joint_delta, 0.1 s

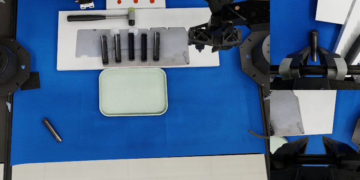R joints -8 -16 47 3 59 85, 22 -236 95, -4 0 -100, -8 -100 1, 36. L joints 41 22 18 0 51 34, 260 169 12, 0 1 -100, -99 -13 0, 16. Camera -268 10 925, 19 -1 -98, -4 -100 0

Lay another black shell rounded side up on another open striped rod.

R500500500500500500499 L501498499497503500491
